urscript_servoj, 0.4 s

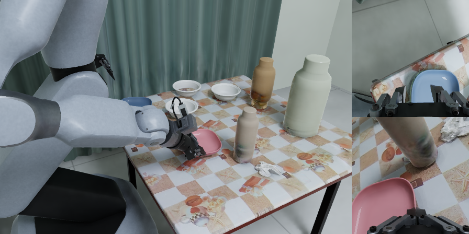R joints -97 70 22 104 52 -15 8, 328 -207 28, 71 16 -69, -24 -87 -44, 1. L joints 129 -64 -45 -133 -103 7 -38, 168 305 127, 47 -3 -88, 82 -36 45, 40. Camera -108 -840 620, 40 76 -51, 89 -46 0
servoj([-1.6945, 1.2219, 0.3902, 1.8134, 0.9055, -0.2618, 0.1382]) # right
rq_move(252) # right
servoj([2.2600, -1.1184, -0.7890, -2.3170, -1.8051, 0.1226, -0.6710]) # left
rq_move(141) # left

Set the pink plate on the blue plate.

servoj([-1.7651, 1.2011, 0.4448, 2.0074, 0.9537, -0.3510, 0.2253]) # right
rq_move(255) # right
rq_move(139) # left
